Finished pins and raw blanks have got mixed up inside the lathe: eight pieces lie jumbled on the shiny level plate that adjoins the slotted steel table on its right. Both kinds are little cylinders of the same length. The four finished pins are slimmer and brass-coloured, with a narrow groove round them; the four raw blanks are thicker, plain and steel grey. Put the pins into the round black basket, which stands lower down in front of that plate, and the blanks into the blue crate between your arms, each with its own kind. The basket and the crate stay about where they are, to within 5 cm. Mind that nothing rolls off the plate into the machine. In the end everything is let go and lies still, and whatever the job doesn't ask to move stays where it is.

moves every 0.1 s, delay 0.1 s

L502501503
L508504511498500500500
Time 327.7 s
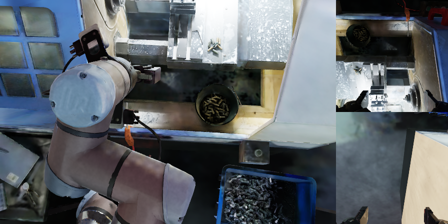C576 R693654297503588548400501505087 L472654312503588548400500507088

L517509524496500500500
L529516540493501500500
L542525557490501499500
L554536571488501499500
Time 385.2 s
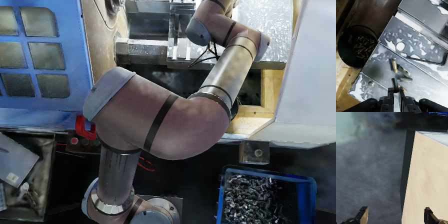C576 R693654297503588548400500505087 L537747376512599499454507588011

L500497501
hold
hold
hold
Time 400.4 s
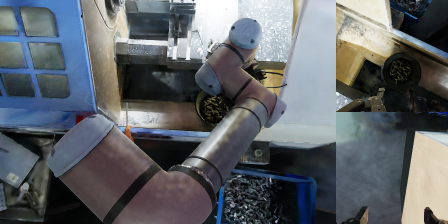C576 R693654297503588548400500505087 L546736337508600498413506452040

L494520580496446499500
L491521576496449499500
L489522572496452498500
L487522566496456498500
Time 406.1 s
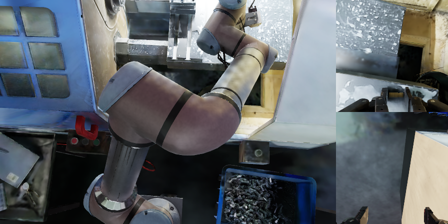C576 R693654297503588548400500505087 L550754374516599501509500400027

L500500500500500500477
L500500499500500500477
L499500499500500500477
L499500499
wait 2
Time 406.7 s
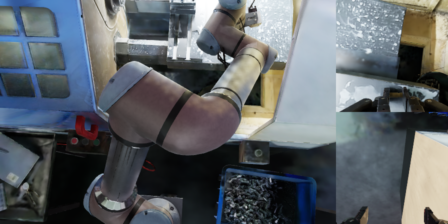C576 R693654297503588548400500505087 L550754374516599502509500400023

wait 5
L498495499
L498490499
L497484499499500496490
L497478499499500491490
L498480501500500490490
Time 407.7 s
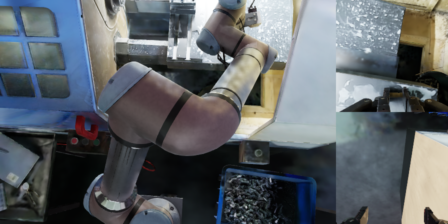C576 R693654297503588548400500505087 L550753373516599501509500400023

L499484500500500492490
L500489501500500495490
L500492501
L500494501
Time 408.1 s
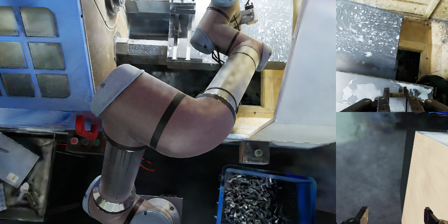C576 R693654297503588548400500505087 L550750373523597500509498400023

L500495501
L500496501
L500497501
L500498501
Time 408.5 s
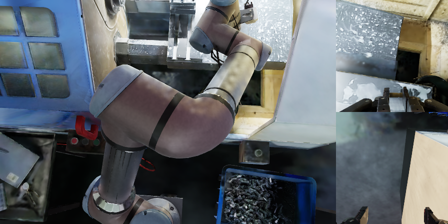C576 R693654297503588548400500505087 L550749373524597501509498400023

hold
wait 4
L498501493
L494502477500501503490
L486504453500503507490
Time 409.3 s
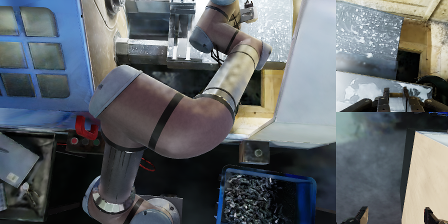C576 R693654297503588548400500505087 L549748373524597501509499400023

L477506428500504511490
L466508408500505515490
L456510396500506517490
L450511394500506517490
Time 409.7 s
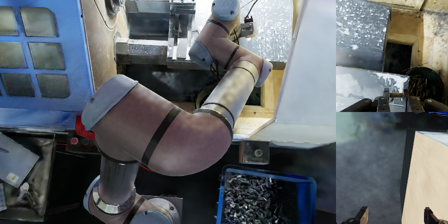C576 R693654297503588548400500505087 L544750355514599500506499400023

L450511403500506515490
L458510424501505512490
L470507449501504508490
L482505470501502505490
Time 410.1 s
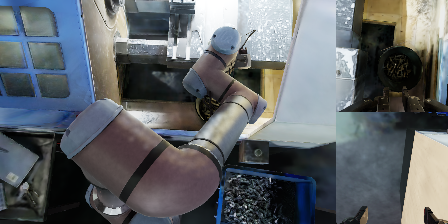C576 R693654297503588548400500505087 L533752334502600500501500400023

L490503484
L495502492
L498501496
L499501498
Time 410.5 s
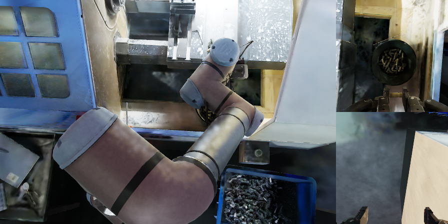C576 R693654297503588548400500505087 L530753330500600500500500400023

hold
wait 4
L503507502
L510526507
L519555513
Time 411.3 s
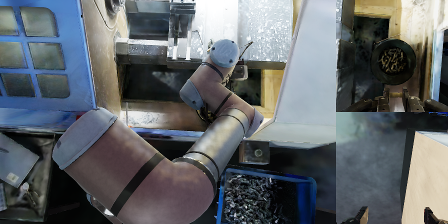C576 R693654297503588548400500505087 L531754330500600501500501400023

L527588517
L531619517
L524601512
L521616506
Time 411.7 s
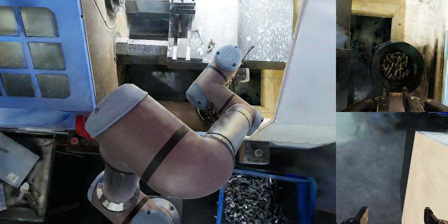C576 R693654297503588548400500505087 L537775334500600500500500400023

L516624498499499500490
L511600496
L507604491
L502596487
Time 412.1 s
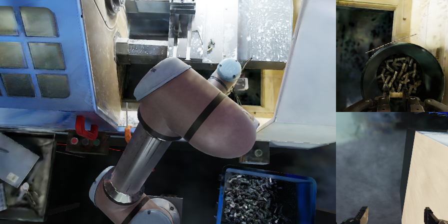C576 R693654297503588548400500505087 L540798334500600500501500400023

L500581487
L498558489
L498536493
L499520496
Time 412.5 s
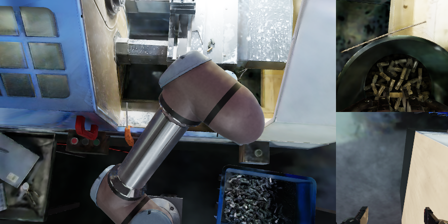C576 R693654297503588548400500505087 L541819331500600500501500400023

L500510498
L500505499
L500503499
hold
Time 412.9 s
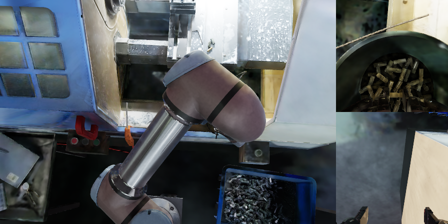C576 R693654297503588548400500505087 L540821331500600500501500400023

hold
hold
hold
hold
L500499501500500500517
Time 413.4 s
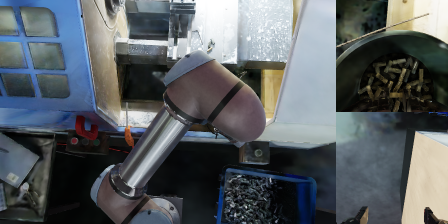C576 R693654297503588548400500505087 L540821331500600500501500400023

L500498501500500500517
L500496500500500500517
L500493500500500500517
L500493501501500500512
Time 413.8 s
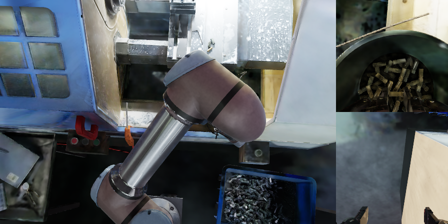C576 R693654297503588548400500505087 L540821331500600500501500400040

L500495500
L500497500
L500498500
hold
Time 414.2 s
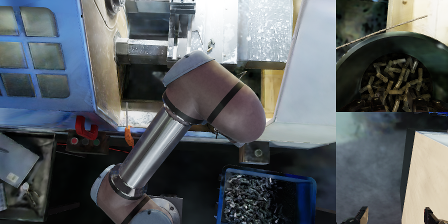C576 R693654297503588548400500505087 L540820331500600500501500400040

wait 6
L500493502
L501472506499498500500
L501441510499497500500
L498407513499495500500
L492378511500493500500
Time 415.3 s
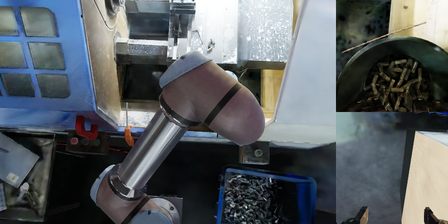C576 R693654297503588548400500505087 L541813332500600500502500400040

L492397507500494500500
L484386501500494500500
L477381494500494500500
L471378487500494500500
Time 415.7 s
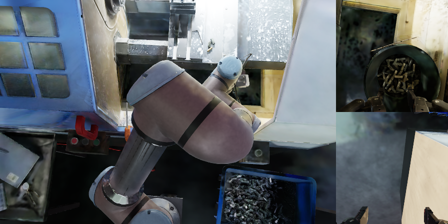C576 R693654297503588548400500505087 L539783335500600500508500400040

L468386483500494500500
L472410483500495500500
L479440486499496500500
L486465491
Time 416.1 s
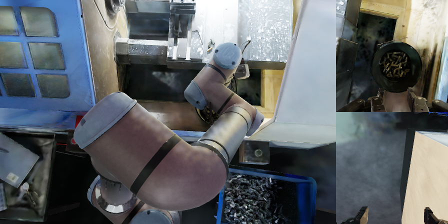C576 R693654297503588548400500505087 L532757331500600501512501401040

L492482494
L496492497
L498497498
L499499499
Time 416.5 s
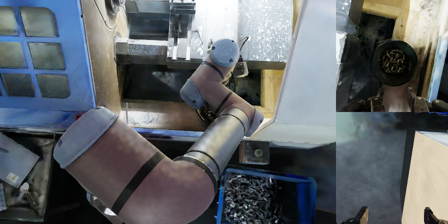C576 R693654297503588548400500505087 L531753330500600500513500401040

hold
hold
hold
L502499507
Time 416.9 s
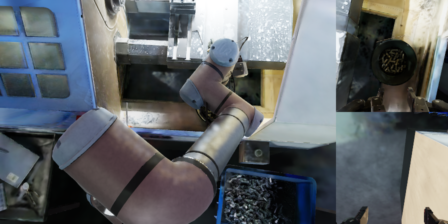C576 R693654297503588548400500505087 L530753330500600499514499401040

L507497526501497500500
L512494552500493500500
L515492580500490500500
L515491603500486499500
L512492617500484499500
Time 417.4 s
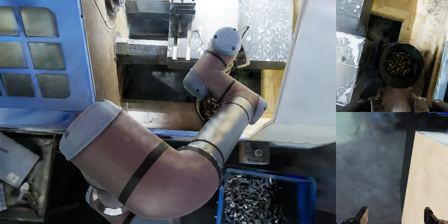C576 R693654297503588548400500505087 L533751340500600500518500402040

L506494618500484499500
L500497608500485499500
L497499584500489499500
L496501557500492499500
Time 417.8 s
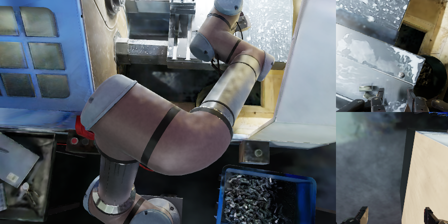C576 R693654297503588548400500505087 L535749370501600500532499405040

L497501533500496500500
L498502517
L499502508
L500502504
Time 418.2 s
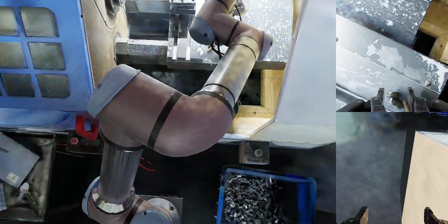C576 R693654297503588548400500505087 L534749378502600500535499406040

L500502502
hold
hold
hold
